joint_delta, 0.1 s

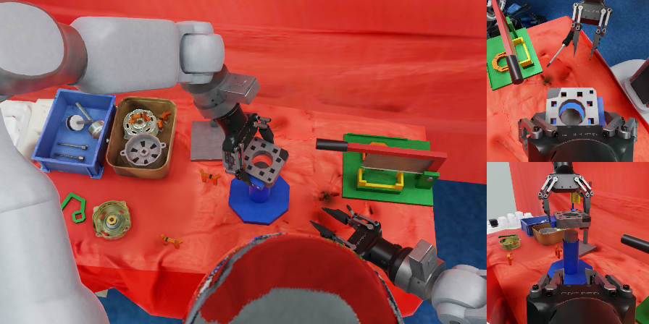R joints 26 29 -123 119 57 31 15, 374 -81 127, 54 77 -33, 82 -57 0, 35. L joints 127 69 -59 -88 -71 -6 48, 449 41 168, -18 -43 -88, -93 38 0, 91. Camera -33 21 1107, 46 5 -89, 12 -99 0

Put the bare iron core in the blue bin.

R500500500500500500500499 L497498498497499499499459
